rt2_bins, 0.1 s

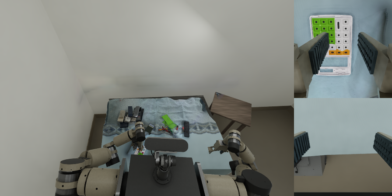R 290 -447 118, 0 -1 -100, 2 -100 1, 76. L 302 152 53, -17 7 -98, 38 92 0, 37. Camera -123 67 1183, 66 2 -75, 5 -100 2

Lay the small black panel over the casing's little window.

0 128 128 128 128 128 128 0 128 129 131 128 128 128 124
